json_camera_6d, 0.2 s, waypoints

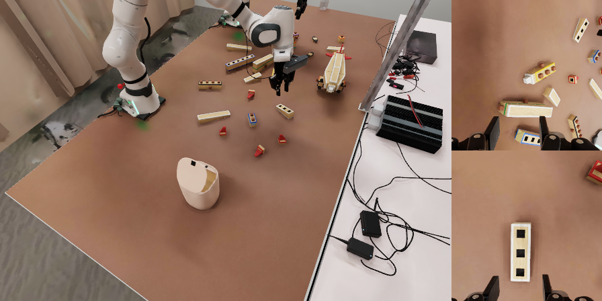R 265 -276 1148, 15 75 64, -82 45 -35, 49. L 396 -743 1351, -32 92 22, -38 9 -92, 45. Camera 848, -3 -62 -78
{"right": {"position": [0.265, -0.276, 1.148], "rotation": [0.551, 0.475, -0.686, -0.821, 0.454, -0.346], "gripper": 0.049}, "left": {"position": [0.396, -0.743, 1.351], "rotation": [0.865, 0.382, -0.324, -0.382, 0.085, -0.920], "gripper": 0.045}}

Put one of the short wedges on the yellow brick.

{"right": {"position": [0.270, -0.269, 1.161], "rotation": [0.513, 0.510, -0.690, -0.846, 0.434, -0.308], "gripper": 0.050}, "left": {"position": [0.396, -0.743, 1.351], "rotation": [0.865, 0.382, -0.325, -0.383, 0.085, -0.920], "gripper": 0.045}}
